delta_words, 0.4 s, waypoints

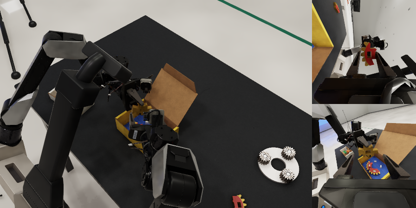R -37 759 599, -21 13 97, 96 24 17, 83. L -47 774 648, 59 -12 -80, 0 -99 14, 39. Camera 964, 0 76 65, 100 0 0

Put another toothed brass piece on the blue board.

R right 3 up 2 near 9 tipaway 0 open 1 L right 0 close 25
